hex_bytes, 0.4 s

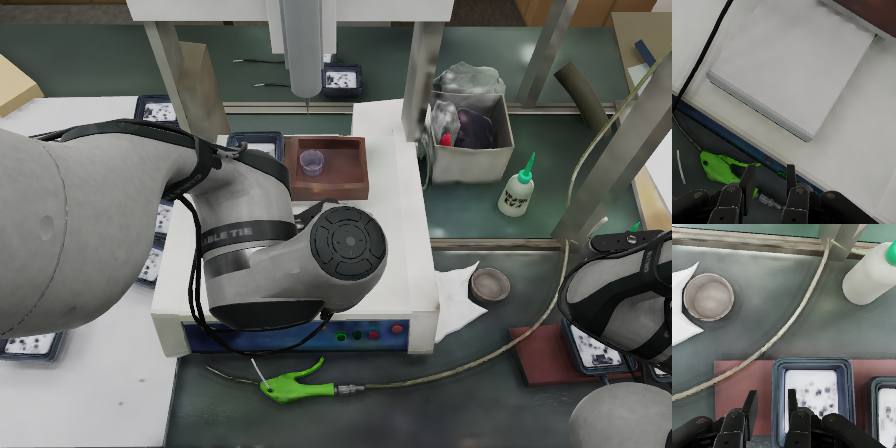R 442 811 365, -2 97 24, 100 0 10, 29. L -20 706 345, -9 94 32, 85 -10 52, 30. Camera 947, 0 83 56, 100 0 0

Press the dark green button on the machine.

800800800800800800AA7420850AEF6CE926CFAA9D
